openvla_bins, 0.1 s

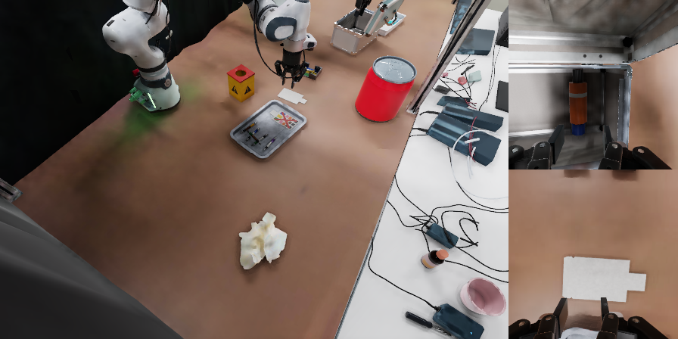R 151 -382 1210, 0 56 83, 89 38 -26, 40. L 524 -779 1364, -15 68 72, -67 46 -58, 45. Camera 868, 0 -56 -83

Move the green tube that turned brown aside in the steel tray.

116 142 118 129 149 160 116 128 128 128 128 128 128 133
